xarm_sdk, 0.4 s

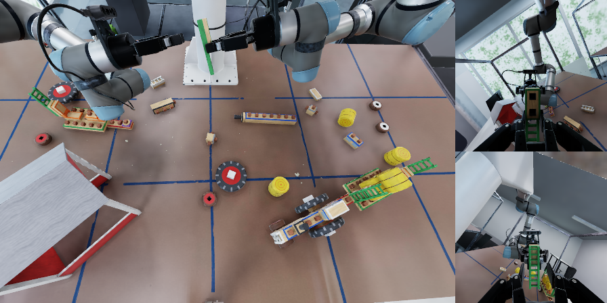R 338 -75 383, -12 98 17, 86 2 51, 51. L 344 3 367, 12 -98 -17, -86 -2 -51, 32. Camera 803 5 700, -42 7 -90, 6 100 5
right.set_servo_cartesian([337.8, -75.3, 383.4, 71.9, -57.6, -157.7])
right.set_gripper_position(491)
left.set_servo_cartesian([344.4, 3.0, 367.4, -108.8, -57.4, -156.9])
left.set_gripper_position(310)

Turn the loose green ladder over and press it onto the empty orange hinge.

right.set_servo_cartesian([332.2, -24.9, 390.0, 70.6, -57.4, -156.1])
right.set_gripper_position(417)
left.set_gripper_position(214)
